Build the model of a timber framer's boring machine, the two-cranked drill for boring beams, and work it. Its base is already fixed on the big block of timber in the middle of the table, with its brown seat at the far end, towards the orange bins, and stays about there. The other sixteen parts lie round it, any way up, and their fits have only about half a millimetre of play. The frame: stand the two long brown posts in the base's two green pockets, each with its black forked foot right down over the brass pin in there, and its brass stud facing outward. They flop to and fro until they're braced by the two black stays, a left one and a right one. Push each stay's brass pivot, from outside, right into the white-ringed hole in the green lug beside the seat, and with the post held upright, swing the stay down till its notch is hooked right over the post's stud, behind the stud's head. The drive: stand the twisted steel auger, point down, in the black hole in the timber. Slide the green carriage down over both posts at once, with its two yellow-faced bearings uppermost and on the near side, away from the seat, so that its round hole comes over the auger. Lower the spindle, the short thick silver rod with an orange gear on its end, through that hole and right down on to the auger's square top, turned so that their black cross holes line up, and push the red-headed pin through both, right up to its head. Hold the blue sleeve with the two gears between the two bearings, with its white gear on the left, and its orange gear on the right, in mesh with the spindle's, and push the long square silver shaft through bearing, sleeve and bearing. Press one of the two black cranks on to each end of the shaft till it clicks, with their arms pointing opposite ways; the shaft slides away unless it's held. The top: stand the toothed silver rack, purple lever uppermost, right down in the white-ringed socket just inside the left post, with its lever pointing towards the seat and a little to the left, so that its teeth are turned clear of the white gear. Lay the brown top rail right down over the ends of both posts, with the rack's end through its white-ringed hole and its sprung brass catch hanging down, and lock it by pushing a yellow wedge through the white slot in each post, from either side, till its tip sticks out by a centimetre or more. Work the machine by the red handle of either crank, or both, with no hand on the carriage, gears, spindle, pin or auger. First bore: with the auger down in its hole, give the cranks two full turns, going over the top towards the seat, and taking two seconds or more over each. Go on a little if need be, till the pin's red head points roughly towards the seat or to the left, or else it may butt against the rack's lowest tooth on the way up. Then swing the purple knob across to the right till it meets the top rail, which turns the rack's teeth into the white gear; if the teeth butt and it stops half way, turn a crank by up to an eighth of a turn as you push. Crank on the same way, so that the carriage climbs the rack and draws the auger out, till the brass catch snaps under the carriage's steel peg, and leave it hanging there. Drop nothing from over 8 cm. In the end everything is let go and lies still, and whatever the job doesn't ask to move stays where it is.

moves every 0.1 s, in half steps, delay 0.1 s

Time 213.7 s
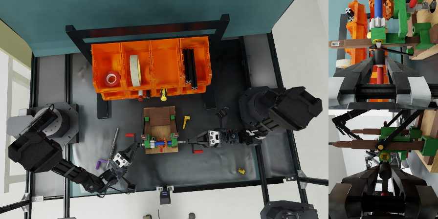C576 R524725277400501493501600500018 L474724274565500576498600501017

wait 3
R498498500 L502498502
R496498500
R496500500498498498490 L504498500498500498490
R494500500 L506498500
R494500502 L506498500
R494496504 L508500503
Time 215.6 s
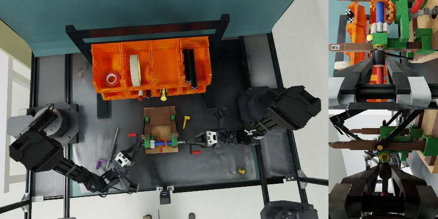C576 R522725276400502492503600499018 L476724274565501576500600499017

R496496502 L506500500
R496496500 L504500498
R496496502 L504498498
R498496500 L504500500
R498496500
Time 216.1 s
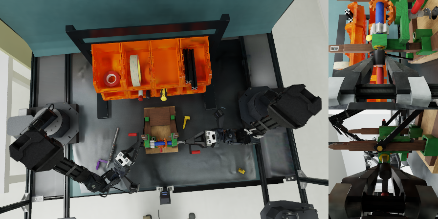C576 R521725276400503491504600497018 L477724275565502576500600498017

hold
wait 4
R496498500 L502500500
R492498499 L506498500
R490498499 L506500500
R490500499
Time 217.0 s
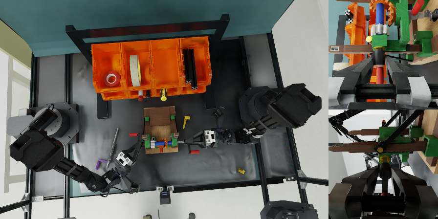C576 R520724276400503491504600496018 L478724275565502576500600498017

R490500499
R488500497
R488502499
R488504499
R488504499
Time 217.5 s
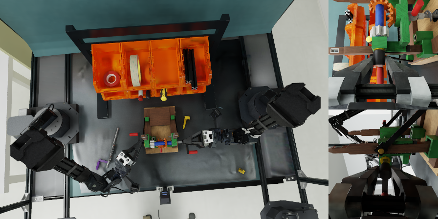C576 R518724276400503491504600495018 L478724275565502576500600498017

R488504499
R488506499
R488508499
R488508499
R486506499
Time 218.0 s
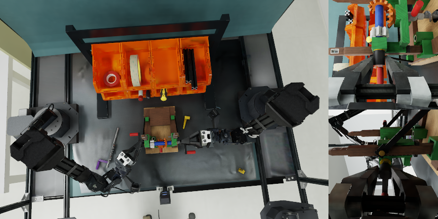C576 R516724276400503491503600495018 L478724275565502576500600498017

R486504499
R488506497
R490506499
R500500500500500500490
R500500500 L500500500
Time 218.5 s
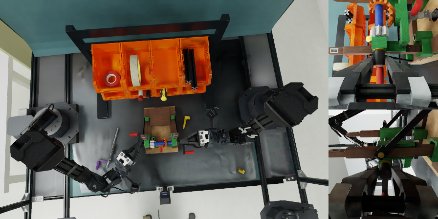C576 R515724276400503491504600495018 L478724275565502576500600498017

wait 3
R500500500500500500514 L500500500500500500514
R500500500500500500510 L500500502500500500510
R500500500500500500507 L500500500500500500507
hold
L496502504
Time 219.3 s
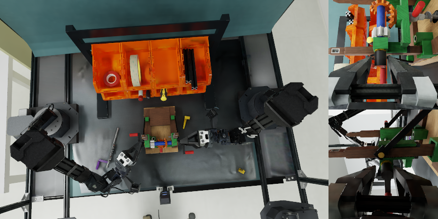C576 R515724276400503491504600495027 L478723274566501575500600498026

L498502502
R520502497 L479498479
R540500495500498500500 L461494453498500502500
R558498496502488500500 L444486464499496522500
R568498501502480500500 L435480486499490540500
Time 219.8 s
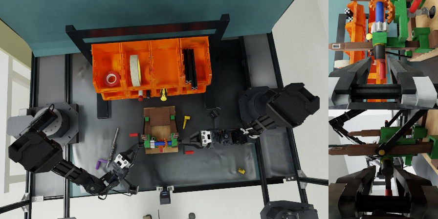C576 R518723275401503490503600494027 L474724271564503576497600498026

R559500510502476500528 L431480515496486554529
R553502514500472500528 L428486529494484564529
R533504510500482500517 L424496525489492571518
R517504511502492498500 L421500519487498573500
R510504505 L421506513483502571500
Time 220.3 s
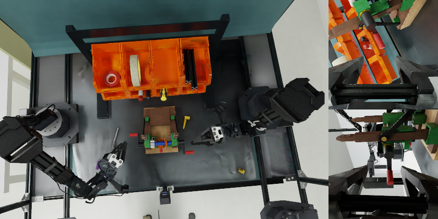C576 R528723276403501475503600494055 L459722274548532581451587494054

R508506505 L425510511479504571500
R505508508 L436518502477506571500
R505508508 L446522494475508568500
R504506506 L460536493477504571500
R502504504 L473544488477502571500
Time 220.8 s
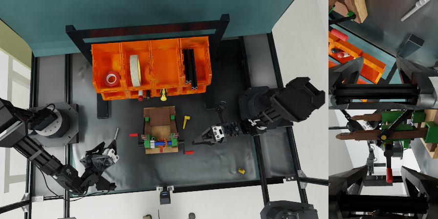C576 R529723276404502473504600494055 L445726275524564573412545488055

L483550485473502570500
L489552481471502570500
L498548476463504566500
L502546470458506563500
L510542465450508557500
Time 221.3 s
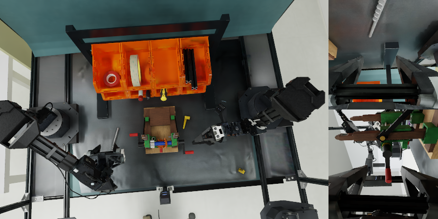C576 R529723276404503473504600495055 L441736271485582556401490489055

L515538461444508552500
L523534457441508544500
L527528458439510538500
L516536469450508525500
L503548478461504515500
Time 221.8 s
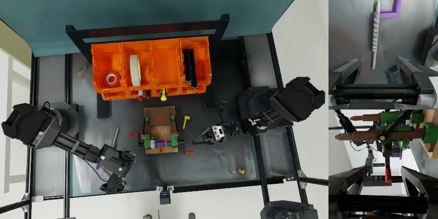C576 R529723276404503473504600495055 L444743264458588523411455509055

L499536486478502506500
L495520492490500505500
L492508493496500504500
L492506495
L492506495
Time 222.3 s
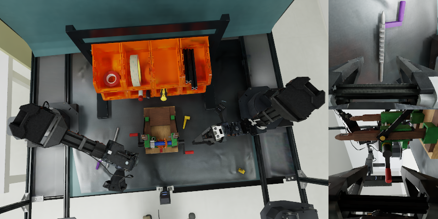C576 R529723276404503473504600495055 L445748262455588513413453515055

L494504498
L494504500
hold
hold
hold
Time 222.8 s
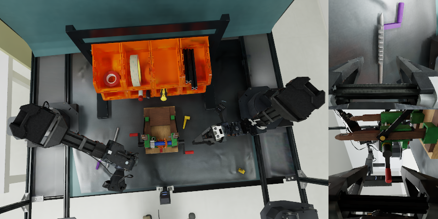C576 R529723276404503473504600495055 L445748262454588512414452516055

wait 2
L490516499498502500469
L480532501498502502469
L474542500498502502480
L474542498
L478534499
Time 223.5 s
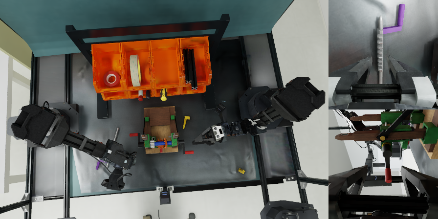C576 R529723276404503473504600495055 L442754262453588511414452517024

L482526499
L488518499
L490512497
L494508502
L498502504
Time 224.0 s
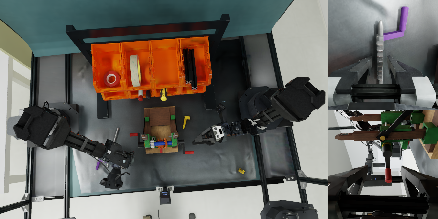C576 R529723276404503473504600495055 L439758263454588511414452517024

L498500504
hold
hold
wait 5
L500500500500498500476
L500500500500498500476
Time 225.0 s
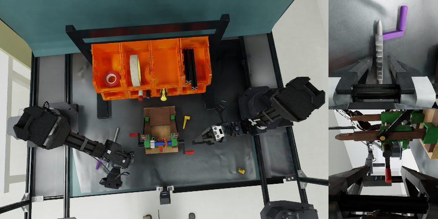C576 R529723276404503473504600495055 L439758263453588511414452518017

L502500500500498500489
L500500500500500500490
L500500500500498500490
L500500500500500500490
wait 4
R491488491506498500500 L504466494498500496490
R481478485512498499500 L511432489496500494490
R471456478518494499500 L516408465491484483490
R468440472522490499500 L522402443488468475490
